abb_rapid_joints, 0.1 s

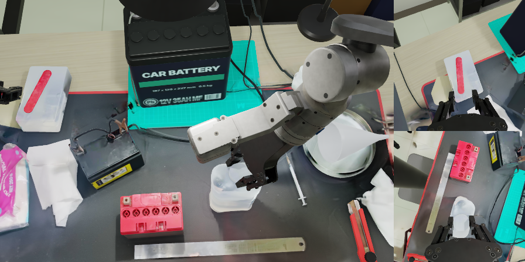R joints 109 45 -112 -113 48 32 56, 306 -45 209, -15 38 -91, 94 35 -1, 30. L joints 60 106 -42 -97 -97 35 -2, 495 369 145, 53 -21 -82, -33 -94 3, 33. Camera 121 22 823, 38 -1 -92, -2 -100 0
T_ROB_R: MoveAbsJ [109.2,45.3,-111.7,-112.8,48.3,32.3,55.8], vmax, fine, tool0;
T_ROB_R: g_MoveTo 29.8;
T_ROB_L: MoveAbsJ [60.3,105.9,-42.2,-96.7,-96.7,35.3,-2.3], vmax, fine, tool0;
T_ROB_L: g_MoveTo 33.2;

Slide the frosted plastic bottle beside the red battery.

T_ROB_R: MoveAbsJ [108.6,46.1,-110.5,-114.6,48.2,33.3,55.5], vmax, fine, tool0;
T_ROB_R: g_MoveTo 12.1;
T_ROB_L: g_MoveTo 33.7;
